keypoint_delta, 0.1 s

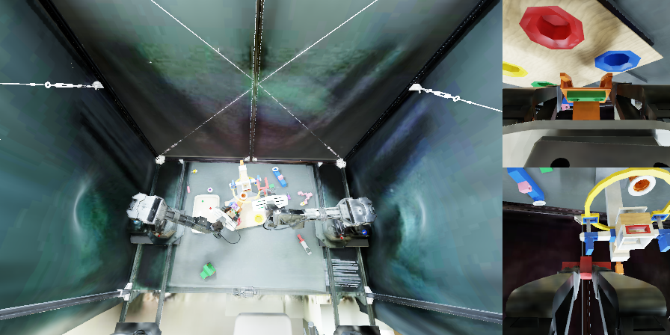R 84 927 331, -14 71 69, -98 -2 -18, 9. L -59 1161 302, 48 68 55, -78 4 62, 47. Camera 1240, 2 90 44, 100 -2 0

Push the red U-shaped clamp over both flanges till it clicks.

R501500500491498501509498504 L504500512529495479461500534
